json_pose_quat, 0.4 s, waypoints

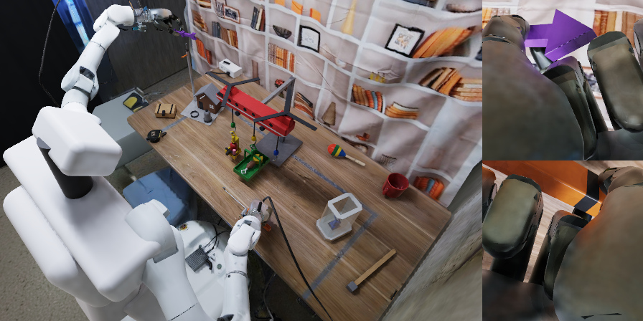R 382 -169 39, 0 17 -98, -100 0 0, 13, tips -39 -150 239, -39 -172 240, -18 -139 143, 9 -133 147, 29 -139 138. L 656 582 421, 35 -58 -74, 88 48 4, 8, tips -9 166 227, -12 181 228, 1 151 133, 23 148 131, 42 154 122. Camera -56 -562 1185, 42 43 -80, 72 -70 0
{"right": {"position": [0.382, -0.169, 0.039], "rotation": [0.063, -0.705, 0.703, 0.062], "gripper": 0.013, "thumb": [-0.039, -0.150, 0.239], "index": [-0.039, -0.172, 0.240], "middle": [-0.018, -0.139, 0.143], "ring": [0.009, -0.133, 0.147], "little": [0.029, -0.139, 0.138]}, "left": {"position": [0.656, 0.582, 0.421], "rotation": [0.320, 0.483, 0.797, -0.170], "gripper": 0.008, "thumb": [-0.009, 0.166, 0.227], "index": [-0.012, 0.181, 0.228], "middle": [0.001, 0.151, 0.133], "ring": [0.023, 0.148, 0.131], "little": [0.042, 0.154, 0.122]}}

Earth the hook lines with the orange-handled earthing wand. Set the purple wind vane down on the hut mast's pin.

{"right": {"position": [0.382, -0.168, 0.039], "rotation": [0.062, -0.704, 0.705, 0.061], "gripper": 0.000}, "left": {"position": [0.660, 0.585, 0.405], "rotation": [0.314, 0.459, 0.816, -0.157], "gripper": 0.000, "thumb": [-0.009, 0.165, 0.228]}}
